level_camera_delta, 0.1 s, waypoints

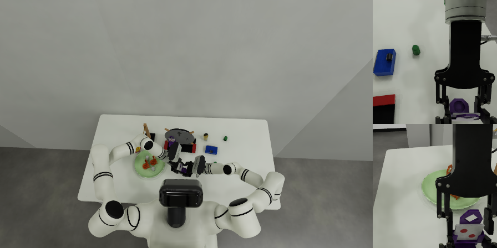R -28 1234 384, -74 64 19, 24 -1 97, 45. L -48 1208 388, 49 87 -10, -24 2 -97, 47. Camera 1330, -1 87 49, 100 1 0

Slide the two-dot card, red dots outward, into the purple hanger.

R499500500500500499455 L500498500499499500501
